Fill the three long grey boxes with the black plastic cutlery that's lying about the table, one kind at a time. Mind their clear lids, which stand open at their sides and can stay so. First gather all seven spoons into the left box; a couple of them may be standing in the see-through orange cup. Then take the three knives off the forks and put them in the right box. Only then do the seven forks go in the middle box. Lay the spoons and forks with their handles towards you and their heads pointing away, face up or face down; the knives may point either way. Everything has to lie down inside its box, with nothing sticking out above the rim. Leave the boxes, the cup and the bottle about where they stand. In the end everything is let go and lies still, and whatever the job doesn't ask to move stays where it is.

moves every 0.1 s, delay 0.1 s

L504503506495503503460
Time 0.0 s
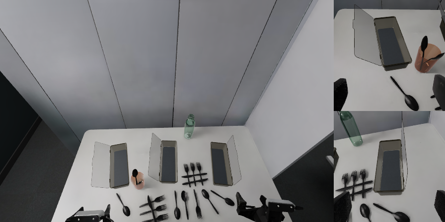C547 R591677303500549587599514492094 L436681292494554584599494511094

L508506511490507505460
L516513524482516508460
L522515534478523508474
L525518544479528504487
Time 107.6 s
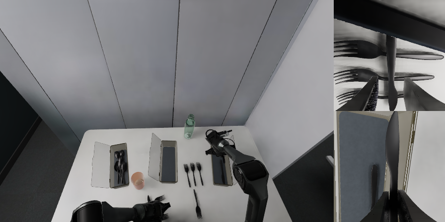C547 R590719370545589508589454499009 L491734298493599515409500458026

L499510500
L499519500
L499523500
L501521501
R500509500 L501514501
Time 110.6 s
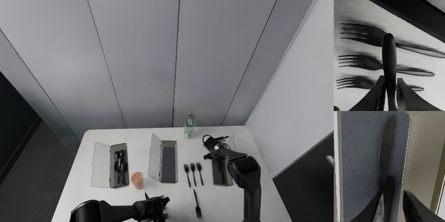C547 R591734370546588507589454498021 L491730302493599515421504439009

R499485500 L501477540502436490492
R494476497499498500500 L499479540501434489492
R489467493 L498481538501433488492
R474465483501495499500 L498485534499433488492
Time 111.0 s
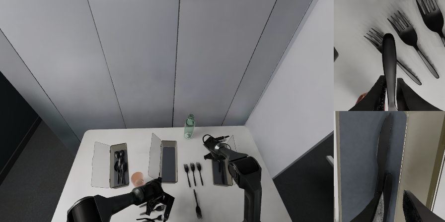C547 R590732369547588506588453499021 L491722315495599514479513403009

R462468473501493498500 L499487530498433487492
R450474458502490498508 L506489521496434486492
R445478447502488497508 L512491513495435484492
R443479441505487499505 L521496505491435483492
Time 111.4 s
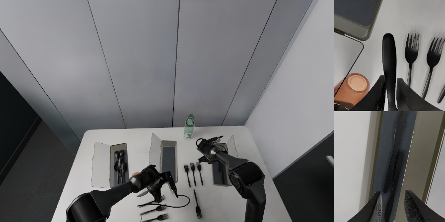C547 R578723360547587512587452508027 L491718323500599511551509414009

R443479440507486502500 L527500500489435483492
R443477442510487507500 L530504503486435485492
R441476445511487511500 L530507508484435487492
R438477447511488517500 L529510516484437489492
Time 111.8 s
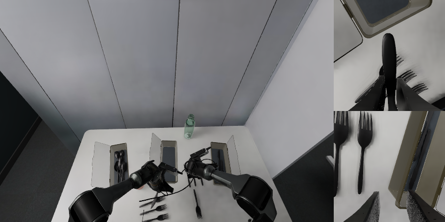C547 R558717341541587528586453520029 L498718321512599502594490469009

R435478448509489521500 L528512520484439490492
R432481448507489523500 L524511519487451492492
R431484448505488524500 L519508517490462494492
R437493451503487519500 L512505513495478496492
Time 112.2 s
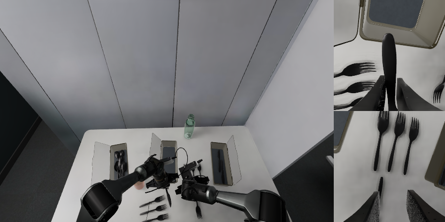C547 R537710324518589542590469529029 L506721324521598495593482531009

R443500454502487515500 L507502510498488497492
R457508465501488508500 L504501509501495498492
R468513474501489503500 L503501509501497499492
R480509487501493500500 L502501508502497499492
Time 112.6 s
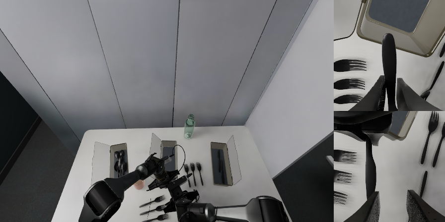C547 R521711309499590544589481542029 L508722325524597494588481543009

R489503495501496500500 L502501508502497499492
R493499499 L501501507
R494497500 L500501504
R495497500 L500501502
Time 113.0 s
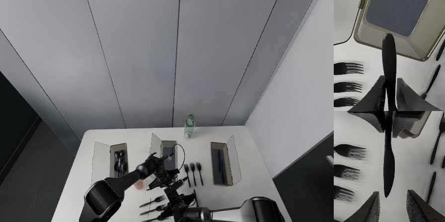C547 R519714308498589545587479545029 L508722327525597495587480545009

R495497500
R496498500
R497498500
hold
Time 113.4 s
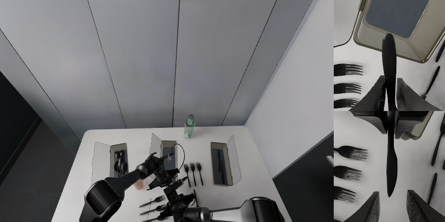C547 R518713308497589545587480545029 L508722327525597496587480546009

hold
hold
hold
R500511506
R499521512501499500500
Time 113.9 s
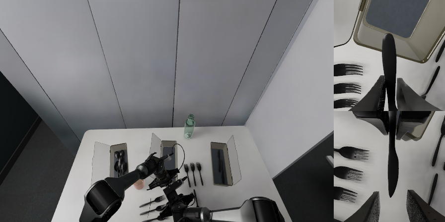C547 R517713308497589545587480545029 L508722327525597496587480546009

R499527515
R502529516
R504519511
R505510507
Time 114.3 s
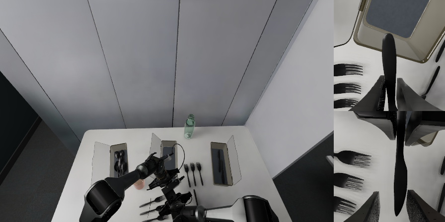C547 R515720311495589546586481548029 L508722327525597496587480546009

R505504503
R505503502
R506503502499501499470
R506503502499501499470
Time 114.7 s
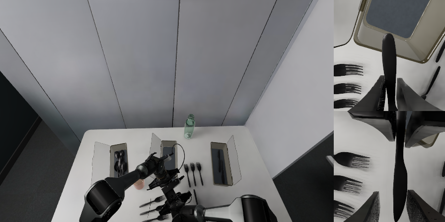C547 R516722312495589546586480547023 L508723327524597496587480545009

R504503500499501500484 L501498500
R503502500499501500487 L501498500
R502502500499500500487 L501498500
R502501500500500500487 L501498500
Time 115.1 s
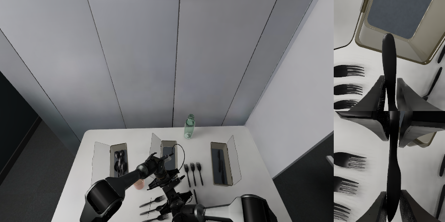C547 R516722312496589546586480547014 L508723327524597496587481545009

R502501500 L501497500
R502501500 L501497500
R502501499 L501498500
L501498500
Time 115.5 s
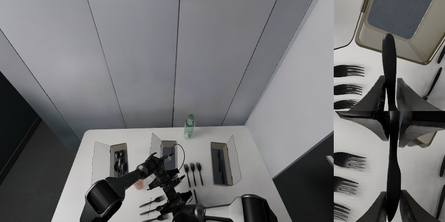C547 R517722313495589546586480547014 L508723327524597496587481546009

L501498500
L501498500
L501498500
L501498500
hold
L501498500500501500514
L501499500500501500514
L496489502500500500516
R496498501 L488484502499501501506
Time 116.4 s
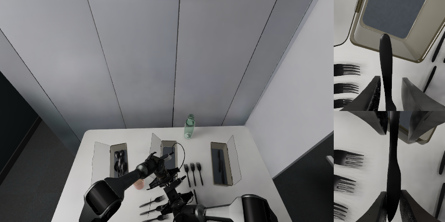C547 R518723312496589546586480547014 L509721328526596497586478546022

R495497501 L476482499498501501500
R496497501 L466483495498502500500
R496497501 L455493484499507498500
R496498501 L446503473500512498500
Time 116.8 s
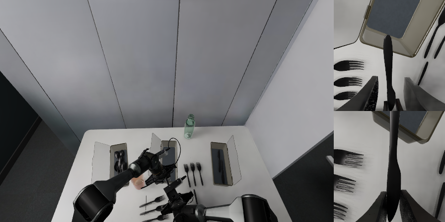C547 R518723312496589545586480547014 L503712329530595499585474545026

R507498509500502498490 L445517465506526501500
R518498518500504495490 L448526463512537504500
R539497535499509490490 L457531463517551506500
R557494547498514487490 L464532462520559508500
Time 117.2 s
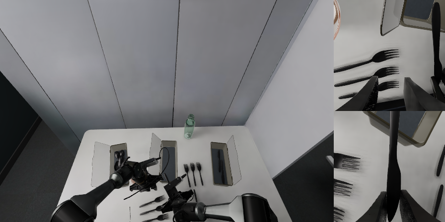C547 R519723315498589545587479545014 L487714318530595498594470517026

R571491554496517485490 L474530466521564509500
R578488555495519486490 L482528468520567509500
R580485554494519489490 L490525473518567509500
R581484552494519491490 L495524476517567509500
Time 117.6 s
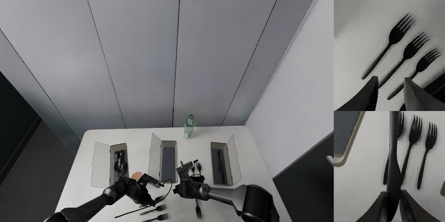C547 R540721333520590540590467529014 L481721307524597502583480448026

R582484549494517493490 L497523481514557509500
R583485546494516494490 L498523484511548508500
R582490542493513495490 L497528489507532506500
R581495538492511495490 L496533492504521505500
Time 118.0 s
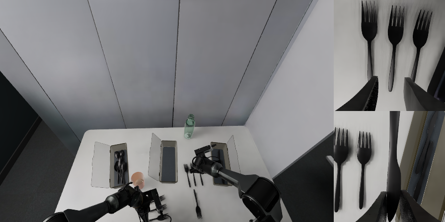C547 R565717351533590529592463513014 L482726302520598505539497408026

R566503526491507495490 L494527495501511505500
R551506517491504496490 L494518495499505504500
R529505507493501497490 L494512495498502503500
R514502501496500499490 L493510494498501503500
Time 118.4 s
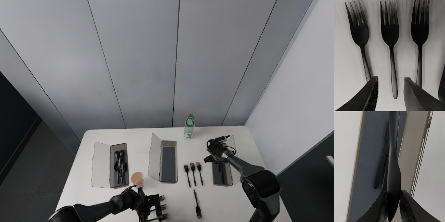C547 R585717362538590519591460509014 L483731302519598506527501404026

R506500498 L493510494498501503500
R504500497 L492510494498501504500
R504499498 L494508495498501503500
R503499498 L496505497
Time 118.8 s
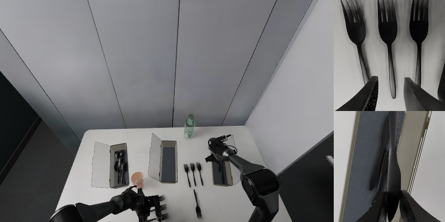C547 R587718362538591517591459511014 L482733301518598505527500404026

R503499498 L498502499
R502499498
hold
hold
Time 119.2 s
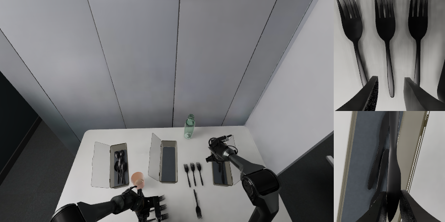C547 R588718362539591516591459510014 L481734300517599504527499404026

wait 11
L499510500
L498520501500499500500
L498524501
L500521501
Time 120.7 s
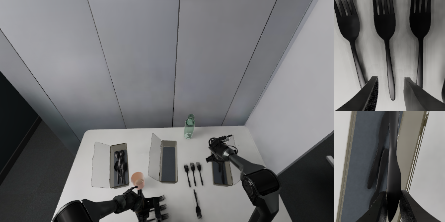C547 R588718361539591516591459510014 L481737300516599503525499403026

L501514502
L501509501
L501504501
hold
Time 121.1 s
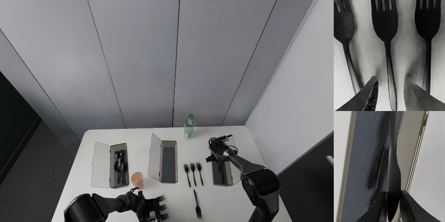C547 R588718361539591516591459510014 L481742300516599504526499403026

hold
hold
R500509501 L500501500500498500474
R500518501 L500501500500498500474
